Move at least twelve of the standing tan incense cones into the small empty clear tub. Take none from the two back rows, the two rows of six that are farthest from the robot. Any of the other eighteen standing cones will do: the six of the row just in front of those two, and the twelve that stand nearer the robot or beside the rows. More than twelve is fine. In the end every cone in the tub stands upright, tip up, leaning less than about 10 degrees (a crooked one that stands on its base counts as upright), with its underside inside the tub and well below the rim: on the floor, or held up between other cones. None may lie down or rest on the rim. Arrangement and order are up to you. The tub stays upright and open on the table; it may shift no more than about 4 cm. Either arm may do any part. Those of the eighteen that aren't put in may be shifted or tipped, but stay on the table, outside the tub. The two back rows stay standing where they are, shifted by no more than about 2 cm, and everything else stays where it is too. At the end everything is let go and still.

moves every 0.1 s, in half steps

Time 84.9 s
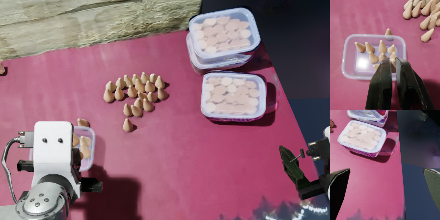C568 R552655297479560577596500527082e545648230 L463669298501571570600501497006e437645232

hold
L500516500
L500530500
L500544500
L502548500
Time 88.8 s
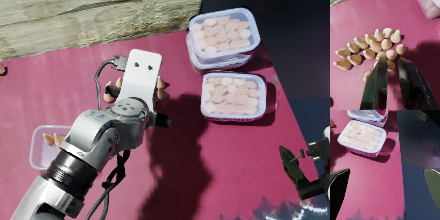C568 R551655297479560577596500527082e545648230 L492677325516578561597500475013e462633261

L506496501
L508494502
L507494504
L508494502
L506494501
L507494504
L507494504
L505496503
L507494504
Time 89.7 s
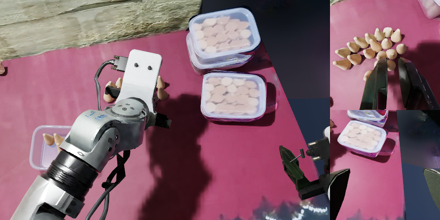C568 R551655297479560577596500527082e545648230 L492678325516578561597500475013e462633261

L507492504
L510502510
L513510517
L508516518
L505520515
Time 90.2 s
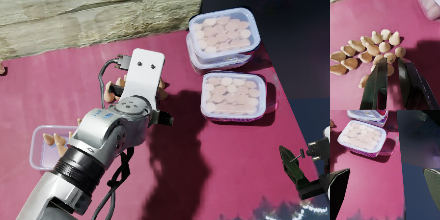C568 R551655297479560577596500527082e545648230 L493680326516578561597500475013e464632262

L504516509
L505510507
L503502505
L503500503
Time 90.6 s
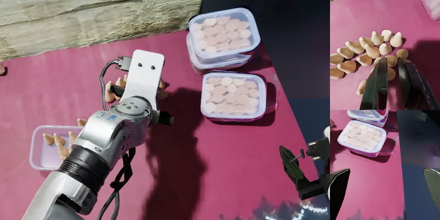C568 R551655297479560577596500527082e545648230 L493682328516577562597500475013e466632262

L504500501501504504495
L504500499501504504495
L506498499502504502494
L506498499500504502495
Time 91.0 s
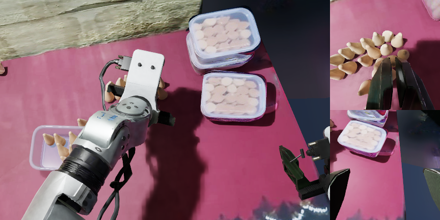C568 R551655297479560577596500527082e545648230 L493682328516577562597500475006e466632262

L507498497500504502495
L504500499500502502495
L506498499500502502495
L504488499500502502504
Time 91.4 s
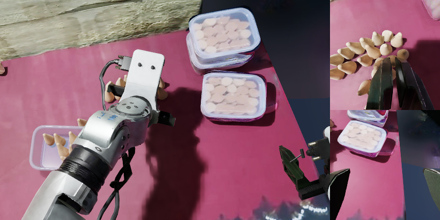C568 R551655297479560577596500527082e545648230 L493682328516577562597500475006e466631262

L504478499
L508462500
L510452500
L505448497
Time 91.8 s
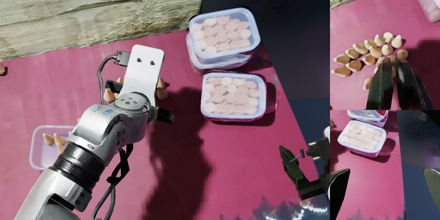C568 R551655297479560577596500527082e545648230 L492677327515578561597501475006e464631262

L501444496
L488448489
L476458478500500498500
L451470464
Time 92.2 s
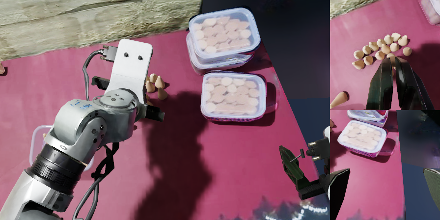C568 R551655297479560577596500527082e545648230 L487671325514578561597502476006e457632261

L437478453502498498500
L420482445
L421478443505498497500
L412478443505498497500
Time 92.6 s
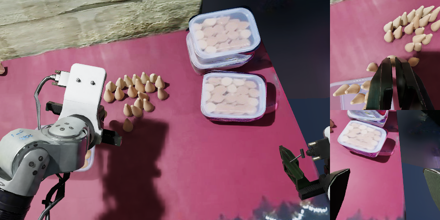C568 R551655297479560577596500527082e545648230 L470671314510578561598503480006e443637251

L412480443505498495500
L415484448505498495500
L423486452503496495500
L444488467505496495500
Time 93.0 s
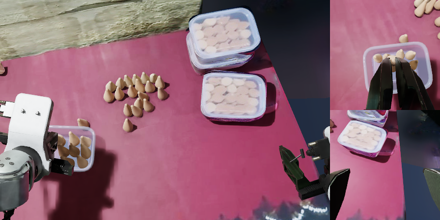C568 R551655297479560577596500527082e545648230 L453670303509578561598503483006e432636239

L460490479505498495500
L481490494505500497500
L489492502
L495494503
